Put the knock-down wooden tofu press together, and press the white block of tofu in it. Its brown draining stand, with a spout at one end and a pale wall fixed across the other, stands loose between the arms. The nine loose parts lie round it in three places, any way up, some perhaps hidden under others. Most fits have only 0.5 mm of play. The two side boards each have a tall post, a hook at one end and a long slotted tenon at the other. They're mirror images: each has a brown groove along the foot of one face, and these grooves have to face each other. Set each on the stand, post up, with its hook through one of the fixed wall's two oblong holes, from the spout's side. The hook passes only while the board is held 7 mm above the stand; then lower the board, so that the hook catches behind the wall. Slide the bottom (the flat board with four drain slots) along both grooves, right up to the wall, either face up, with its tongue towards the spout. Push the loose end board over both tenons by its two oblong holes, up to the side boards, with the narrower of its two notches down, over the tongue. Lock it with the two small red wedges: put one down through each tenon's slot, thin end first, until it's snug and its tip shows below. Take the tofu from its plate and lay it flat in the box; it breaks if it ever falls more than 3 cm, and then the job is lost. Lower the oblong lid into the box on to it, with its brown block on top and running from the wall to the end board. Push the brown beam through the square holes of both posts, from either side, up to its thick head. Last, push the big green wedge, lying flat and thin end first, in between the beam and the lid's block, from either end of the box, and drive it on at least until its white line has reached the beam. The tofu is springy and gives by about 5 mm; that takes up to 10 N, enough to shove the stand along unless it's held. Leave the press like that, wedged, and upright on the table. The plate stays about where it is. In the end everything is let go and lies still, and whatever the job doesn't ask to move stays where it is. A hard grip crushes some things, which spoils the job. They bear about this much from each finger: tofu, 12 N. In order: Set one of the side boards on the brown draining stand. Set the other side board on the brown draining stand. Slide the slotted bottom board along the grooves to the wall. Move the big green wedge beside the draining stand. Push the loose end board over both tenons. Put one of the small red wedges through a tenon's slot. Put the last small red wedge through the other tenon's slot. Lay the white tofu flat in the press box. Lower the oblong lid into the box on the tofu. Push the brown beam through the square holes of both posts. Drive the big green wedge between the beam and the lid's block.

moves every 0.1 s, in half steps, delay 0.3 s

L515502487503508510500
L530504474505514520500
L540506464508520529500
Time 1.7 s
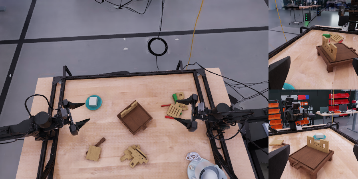C563 R551702326402501519519504598084 L442708328590515540541498409085

L545506459510522531500
L551508453510526533500
L555508449510528533500
L559516445510532537500
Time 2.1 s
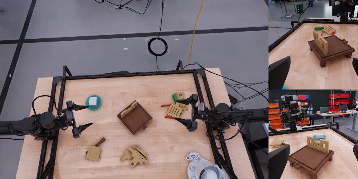C563 R551702326402501519519505598084 L448709322591527531530507405085

L564522442512536541500
L566526438511540543500
L566528436511542543500
L568532436509542543500
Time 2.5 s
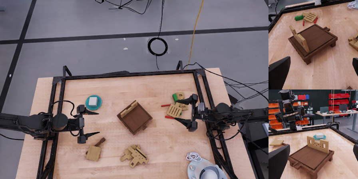C563 R551702326402501519519504598084 L459712311586548515507519402085

L570534434510544541500
L568538436508544539500
L566540436506544538500
L562538442504540536500
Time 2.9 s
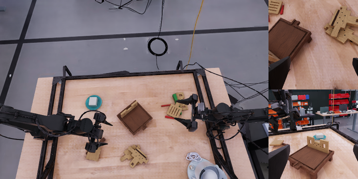C563 R551702326402501519519504598084 L472719299569572496472522407085

L555534445502536532500
L536526464503524522500
L523514477501514512500
L508508492500506506500
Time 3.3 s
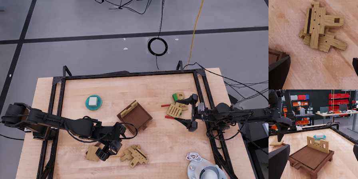C563 R551701326402501519519504598084 L485727287545587482441514420085

L504502500
hold
hold
hold
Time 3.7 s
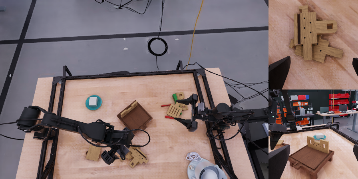C563 R551701326402501519519504598084 L489730282535591478433508426085

L500502498508506500495
L504502494516512499495
L509504487532528498489
L511508483544538499491
L511508479558552500481
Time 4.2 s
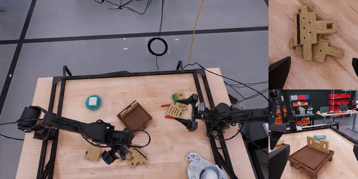C563 R551701326402501519519504598084 L489730282535592480431510428083

L516510475566558502486
L516510473570564504481
L518510473570564506488
L516508475572564508486
